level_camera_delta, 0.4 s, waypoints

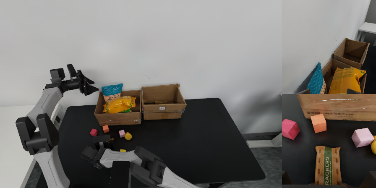R -237 872 356, -5 65 76, 100 -1 7, 47. L -300 566 625, 83 22 52, 54 -3 -84, 73. Camera 887, -3 72 70, 100 4 0

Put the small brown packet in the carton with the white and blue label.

R501483501500500500498 L500500500500500500501
